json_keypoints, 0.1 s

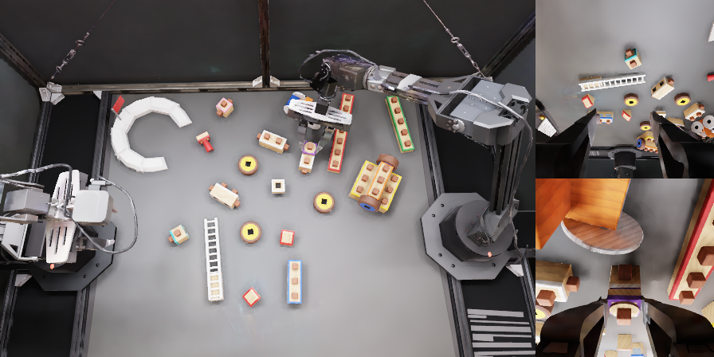R 222 -109 43, -43 16 -89, -29 -96 -3, 31. L -1 289 236, -1 -44 -90, 100 0 -1, 51. Camera -146 0 925, 31 0 -95, -3 -100 -1
{"right": {"points": [273.9, -127.9, 149.4, 229.0, -84.3, 43.9, 214.6, -132.8, 42.2]}, "left": {"points": [0.1, 341.5, 343.6, 34.5, 289.3, 235.2, -36.3, 289.4, 235.9]}}

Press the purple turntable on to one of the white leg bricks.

{"right": {"points": [273.0, -127.0, 157.0, 225.5, -98.1, 50.2, 219.8, -117.3, 49.5]}, "left": {"points": [0.3, 341.4, 343.7, 34.9, 289.0, 235.4, -36.5, 289.2, 236.0]}}
